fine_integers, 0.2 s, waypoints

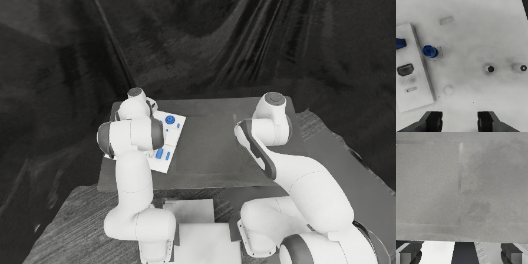R 334 -243 316, 2 1 -100, -1 -100 -1, 78. L 603 308 57, -2 0 -100, 81 -59 -2, 34. Camera -95 38 1197, 47 -3 -88, -7 -100 -1
33443,-24276,31648,-31299,206,-249,7785,60298,30780,5737,-27905,-14160,283,3388

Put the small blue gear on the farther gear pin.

33445,-24278,31649,-31299,208,-250,7800,60082,29310,6457,-29528,-10694,-53,3411
